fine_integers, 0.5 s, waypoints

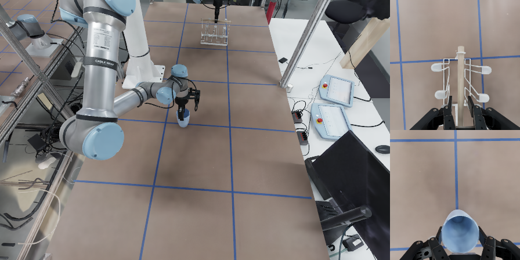R 309 -402 92, 2 -2 -100, -2 -100 2, 78. L 495 520 173, 0 -1 -100, -6 -100 1, 39. Camera 412 -1135 1005, -2 57 -82, 100 6 1
30865,-40160,9247,31177,-297,252,7848,49540,51988,17336,31346,-936,-58,3855

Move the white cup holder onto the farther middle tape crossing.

30889,-40149,9760,31174,-287,253,8760,49479,51933,17203,31352,-948,-62,20
